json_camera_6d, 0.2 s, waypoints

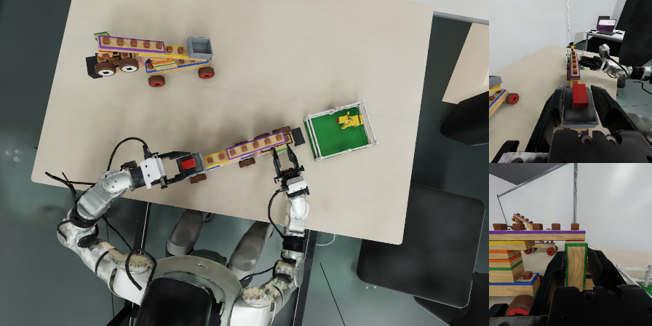R 101 -34 802, -31 -93 -20, 95 -32 2, 31. L -135 2 707, 92 -27 29, 30 95 -6, 40. Camera 935, 0 -7 -100
{"right": {"position": [0.101, -0.034, 0.802], "rotation": [0.082, 0.184, -0.979, 0.947, -0.320, 0.019], "gripper": 0.031}, "left": {"position": [-0.135, 0.002, 0.707], "rotation": [0.264, -0.139, -0.955, 0.301, 0.952, -0.055], "gripper": 0.040}}

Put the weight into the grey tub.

{"right": {"position": [0.100, -0.034, 0.795], "rotation": [0.083, 0.183, -0.980, 0.947, -0.319, 0.021], "gripper": 0.000}, "left": {"position": [-0.152, 0.006, 0.683], "rotation": [0.253, -0.151, -0.956, 0.304, 0.950, -0.070], "gripper": 0.041}}
